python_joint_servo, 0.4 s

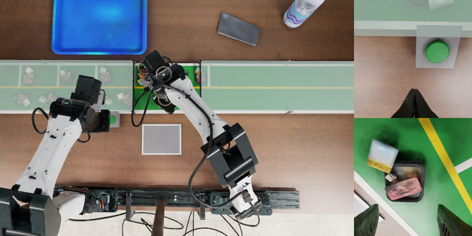R joints 35 123 95 -63 0 -22, 333 -16 63, -2 -2 -100, 83 -55 -1, 52. L joints -9 88 56 -59 -1 -10, 244 213 91, -3 0 -100, 2 -100 0, 0. Camera 157 -17 998, 12 -2 -99, 2 -100 2
right.servo_j([0.608, 2.152, 1.659, -1.102, -0.006, -0.392])
right.gripper.move(0.052)
left.servo_j([-0.149, 1.535, 0.976, -1.033, -0.011, -0.180])
left.gripper.move(0.000)

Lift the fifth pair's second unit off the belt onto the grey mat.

right.servo_j([0.440, 2.217, 1.989, -1.316, -0.003, -0.560])
right.gripper.move(0.059)
